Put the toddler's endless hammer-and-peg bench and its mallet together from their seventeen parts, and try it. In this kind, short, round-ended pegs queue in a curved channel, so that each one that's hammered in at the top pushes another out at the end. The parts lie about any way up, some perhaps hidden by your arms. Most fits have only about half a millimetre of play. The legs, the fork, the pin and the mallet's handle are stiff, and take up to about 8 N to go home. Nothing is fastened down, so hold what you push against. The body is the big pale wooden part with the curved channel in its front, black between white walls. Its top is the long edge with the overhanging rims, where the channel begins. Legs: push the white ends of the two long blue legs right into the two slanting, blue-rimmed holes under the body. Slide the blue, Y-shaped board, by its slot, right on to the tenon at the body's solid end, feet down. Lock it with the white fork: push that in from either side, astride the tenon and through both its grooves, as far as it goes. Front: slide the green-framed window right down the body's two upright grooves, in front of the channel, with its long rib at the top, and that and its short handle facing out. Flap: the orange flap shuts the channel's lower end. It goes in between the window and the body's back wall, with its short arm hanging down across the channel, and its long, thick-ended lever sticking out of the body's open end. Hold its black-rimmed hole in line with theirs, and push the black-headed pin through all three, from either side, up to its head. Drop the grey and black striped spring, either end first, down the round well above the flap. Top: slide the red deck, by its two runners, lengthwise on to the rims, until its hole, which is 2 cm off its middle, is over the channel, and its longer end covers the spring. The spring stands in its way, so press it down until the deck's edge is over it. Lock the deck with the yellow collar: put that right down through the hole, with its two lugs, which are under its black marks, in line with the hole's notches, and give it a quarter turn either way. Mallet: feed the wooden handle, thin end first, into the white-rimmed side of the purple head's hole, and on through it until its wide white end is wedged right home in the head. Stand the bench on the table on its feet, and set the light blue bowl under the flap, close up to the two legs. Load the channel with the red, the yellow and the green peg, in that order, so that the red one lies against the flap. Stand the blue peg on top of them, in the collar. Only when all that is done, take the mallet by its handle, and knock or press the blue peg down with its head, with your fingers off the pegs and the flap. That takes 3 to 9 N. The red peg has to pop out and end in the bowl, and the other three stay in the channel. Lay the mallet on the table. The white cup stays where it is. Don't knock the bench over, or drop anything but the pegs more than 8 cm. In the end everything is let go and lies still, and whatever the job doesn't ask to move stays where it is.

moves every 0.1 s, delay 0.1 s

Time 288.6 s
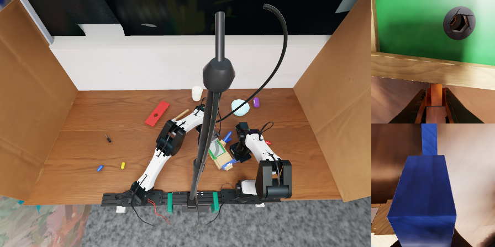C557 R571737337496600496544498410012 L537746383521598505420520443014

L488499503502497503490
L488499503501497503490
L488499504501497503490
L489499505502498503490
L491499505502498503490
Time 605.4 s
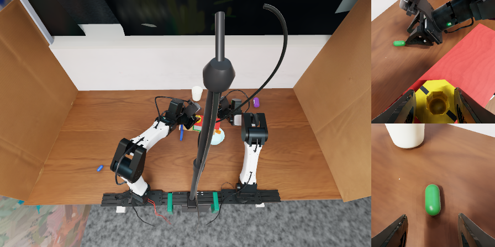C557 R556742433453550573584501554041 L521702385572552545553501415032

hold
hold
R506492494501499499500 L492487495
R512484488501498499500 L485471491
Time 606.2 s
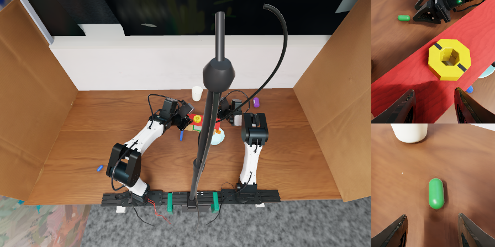C557 R556743432453551572584501555041 L505702383561564546564494423032

R501496505 L421464516499469501500
R501494505 L420470512498468502500
R501494505 L420474505497467502500
R501494505 L420476500497467502500
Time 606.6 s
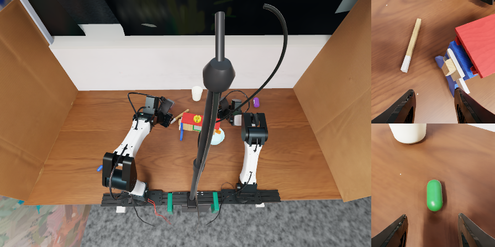C557 R556743432453551572584501555041 L478702385540574555586491450032

R501495504 L420476493497466502500
R501497502 L420476487497466503500
R501499501 L423476479497465503500
L425477473497465504500
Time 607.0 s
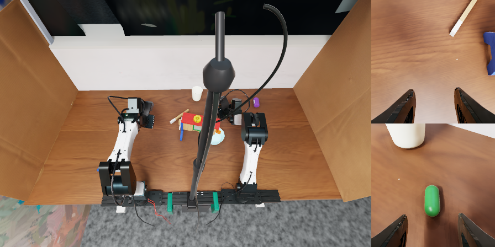C557 R556742433453550572584500555041 L452704378516583553598491485032

L429477466497465504500
L431478461496465505500
L440479458497467504500
L447479458497470505500
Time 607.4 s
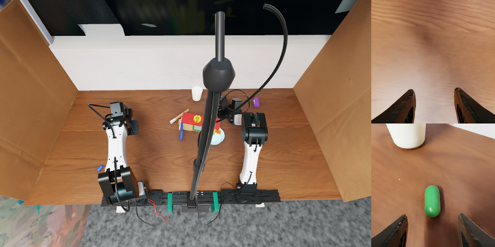C557 R555742433452550572583500555041 L430705364495591542597495522032

L460479463499475504500
L469480468500480503500
L481480482503487503500
L490480493505493503500
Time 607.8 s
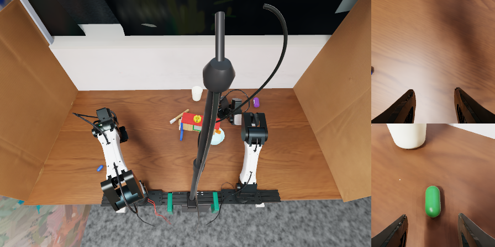C557 R555742433452550572583500556041 L420705352486594532590499543032

L496480500506496503500
L497480500506497502500
L497481501506497502500
L497480501507497502500
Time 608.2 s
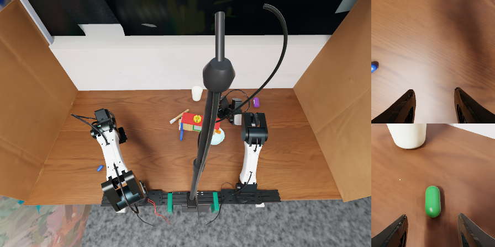C557 R555742433452550572583500556041 L419704352485594532590500544032

L498482502506498502500
L499488501504499501500
L499495501
hold
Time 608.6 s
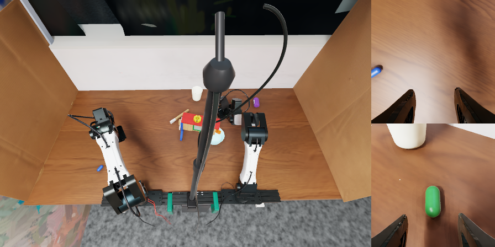C557 R555742433452550572583500556041 L418700352482591536589499546032

hold
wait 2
R497506505499500501500
R494512511
R492517514
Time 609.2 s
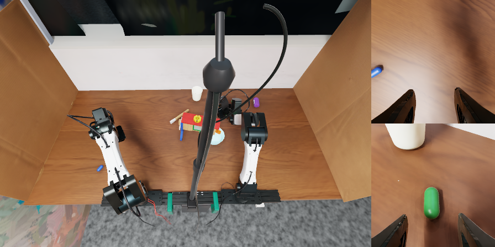C557 R555743435452550572583499556041 L418700352482591536589499546032

R489519513
R487515512
R488512511
R493507507
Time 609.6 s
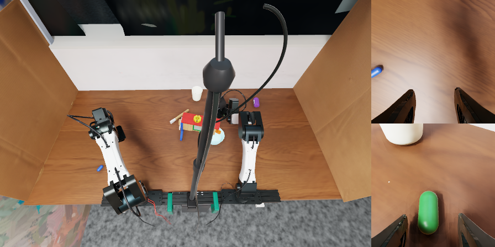C557 R552749439451550571582500557041 L418700352482591536589499546032

R497504504
R499503501
R499503501
R499502500
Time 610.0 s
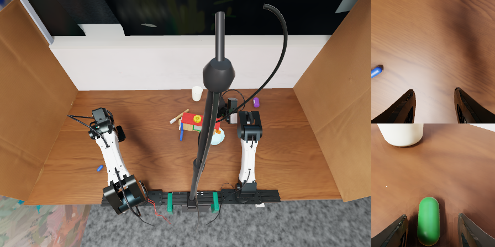C557 R552749440451550572582500557041 L418700352482591536589499546032

R499502500
R499503500
R499502500
R499502499
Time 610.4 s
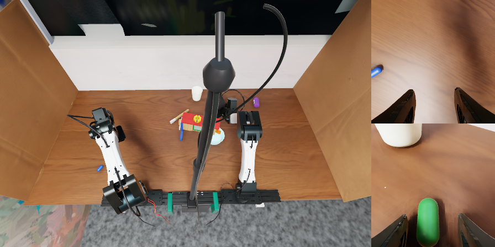C557 R552749441452550572583500556041 L418700352482592536589499546032

R499502499
R499502499499500500465
R499502499499500500465
R499502498499500500485
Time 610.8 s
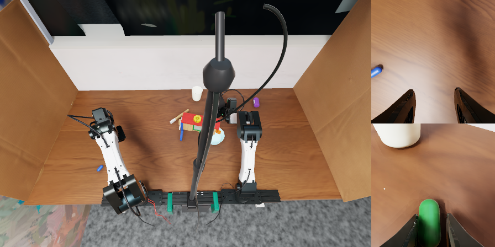C557 R552749441452550572584500555017 L418700352482592536589499546032

R500502498499500500490
R500502498500500500490
R500502498500500500490
R500502498
R500502498
R500502498
R500502498
R500502498
R500502498
R500502498
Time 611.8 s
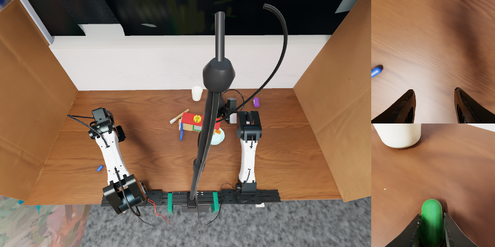C557 R551749441452550573584500555017 L418700352482592536589499546032

R500502499
R500502499
R500502499
R500502499
R500502499
R500502499
R500485499498501502490 L490508498492508506510
R500469499497502504490 L479516496483517512510
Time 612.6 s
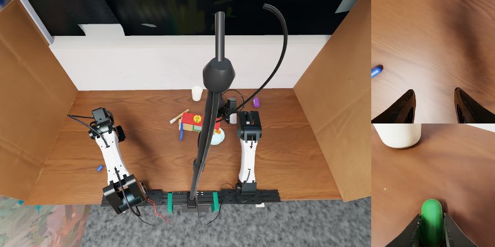C557 R551749441452550573584500555017 L418700352482592535589500545037

R494451499490507512490 L470525494475523515505
R488435503485511518490 L465528491471526516500
R481425507483514523490 L464528489470528514500
R477416512484517525490 L464528487469529512500
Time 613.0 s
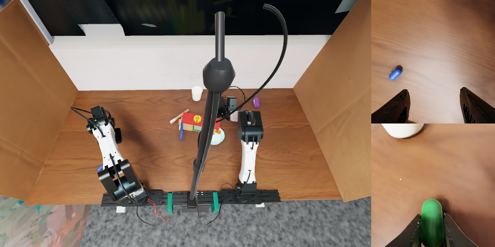C557 R548747435451563561586525543017 L409710351479597514596518520041

R476416510484519525490 L465527485469529509500
R476422506483520524490 L466527484468529507500
R476428501482521523490 L468526483468529504500
R477432498481521522490 L469526482468530502500
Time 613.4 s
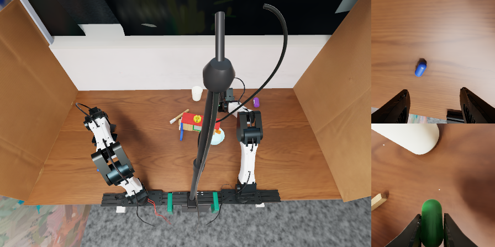C557 R540736432448570550584552514017 L399720347476597490596523486041

R478432496481522521490 L471526480469529499500
R479431494481523520490 L471526479469529497500
R479430491481524519490 L475526480472525496500
R478430488481524518490 L477526481475522495500
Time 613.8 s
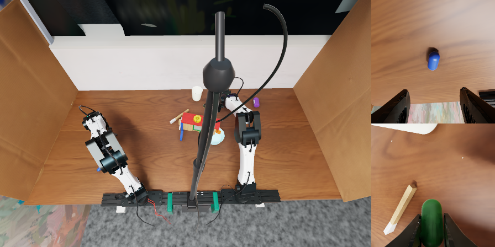C557 R534729425447577537574563475017 L391730341475591468589508456041

R479430485481524516490 L483528482484513497500
R480431482481525515490 L485531484491505500500
R481432480481526514490 L493522487495502501500
R482432478480526513490 L500516486494501500500
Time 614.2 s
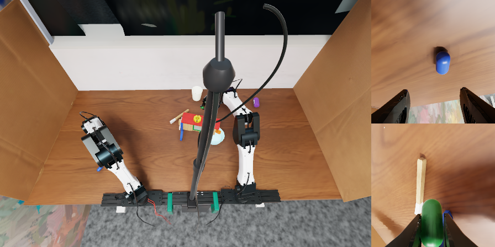C557 R527721415447582524557555438017 L386738338475588461585501448041

R483433475480527511490 L502508490495501500500
R484434473480527510490 L502506491496501500500
R485434469480528509490 L502507491496501500500
R487435467480528507490 L502507491496500500500
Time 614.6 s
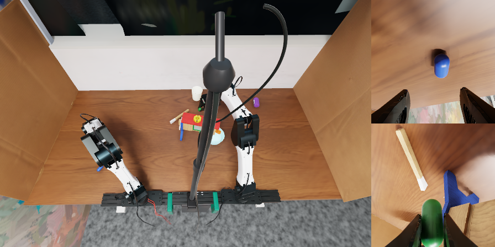C557 R523711403449586509535530411017 L386739337475588460585500447041

R489437464481528506490 L502505493497500500500
R490439463482527505490 L501503496
R492448465485523504490 L500501498
R493456466489518503490
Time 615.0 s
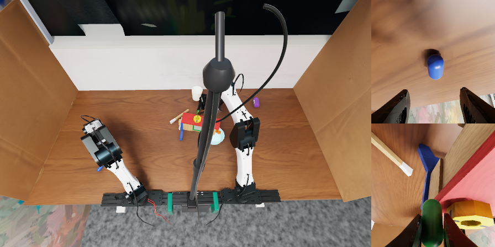C557 R520701390451587499510504401017 L386740336475587458585499447041

R494473478497509503490
R495488486502502503490
R497493491503499503490
R499490496504499503490
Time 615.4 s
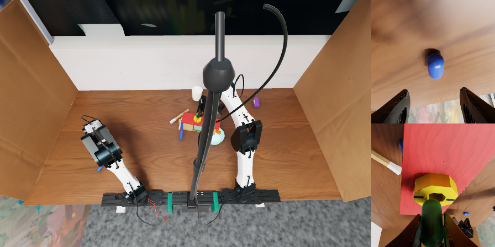C557 R519700384451587496503497400017 L386740336475587458585499447041

R500483498505499503490
R500481499506499503490
R500480499506499503490
R500480499506499503490
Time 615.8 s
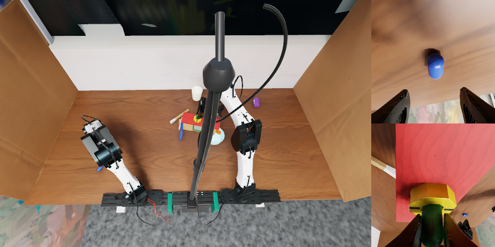C557 R519701384452587495503496400017 L386740336475587457585499447041

R500481499506499503490
R500486500505499502490
R500492501503500502490
R500498502
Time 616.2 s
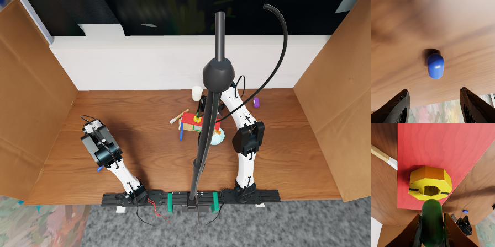C557 R519696384449586499503501400017 L386740336475587457585499447041

hold
hold
hold
R500505500
R500509500
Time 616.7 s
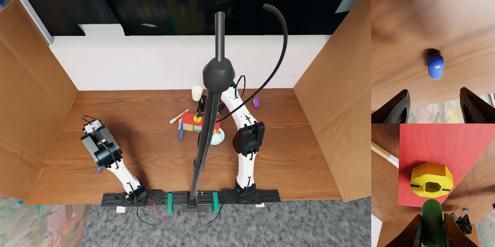C557 R518696384449586500503502400017 L386740336475587457585499447041

R502513499
R502514498
R502513498
R502513497
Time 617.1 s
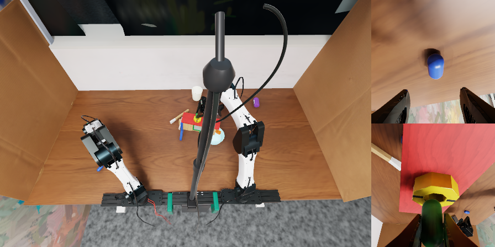C557 R518700385448586500504502400017 L386740336475587457585499447041

R502511498
R502511498497500498490
R502510498496500498490
R502510498496500498490
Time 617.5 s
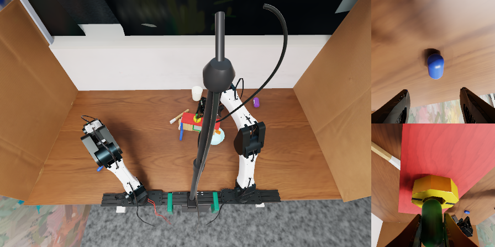C557 R518700384448585501504504400017 L386740336475587457585499447041

R502510498496500498490
R501510499497500498490
R501509500497500499490
R501509500497501499490
R501508500
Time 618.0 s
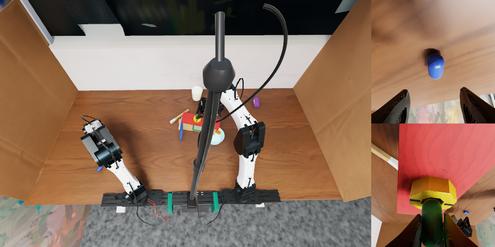C557 R518700384448585500504503400017 L386740336475587457585499447041

R501508500
R501507500
R501506500
hold
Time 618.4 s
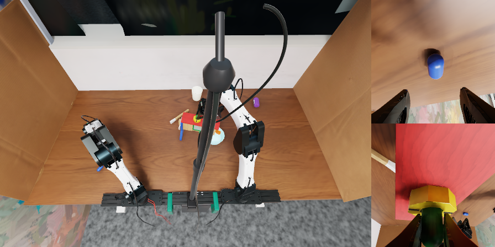C557 R518703384449586498504500400017 L386740336475587457585499447041

R500498500
R500498500
R500498500
R500498500
R500498500
R500498500
R500498500
R500498500
R500498500
R500498500501500500516
R500498500501500500516
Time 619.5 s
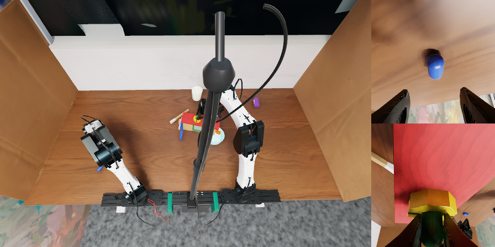C557 R518703384449586498504500400020 L386740336475587458585499447041

R500498500501500500512
hold
hold
hold
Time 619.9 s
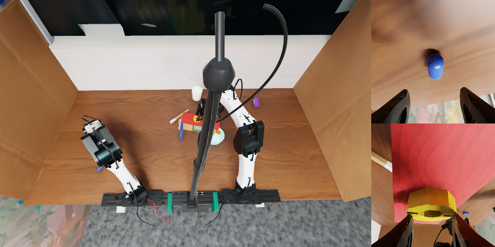C557 R518703384448586498504500400032 L386740336475587458585499447041

R508488500502497499500 L502490504499499501500
R515479500503494499500 L504480507499498502500
R526474514511489498500 L499491505
R532477531520484498500 L493507504502499503500
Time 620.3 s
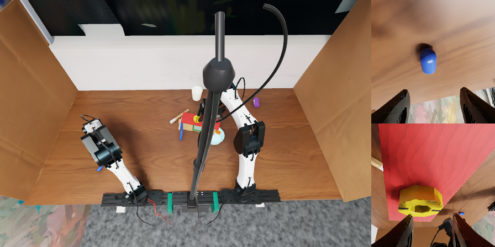C557 R522697382450586497506500400032 L387738335477586455586497449041

R541499547527479494500 L494509501
R547517556531475491500 L499506497
R551528559532473488500 L499501497
R554533556531473485500
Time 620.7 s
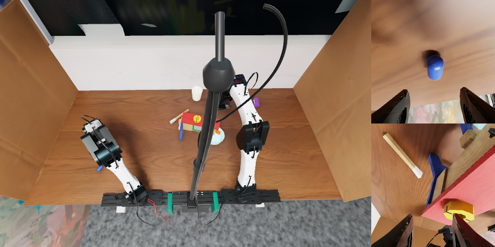C557 R537697400453586517523531408032 L386740336476587456586498449041

R557538549528474482526
R559542544526474479526
R562543540524475477512
R565542537522475475500
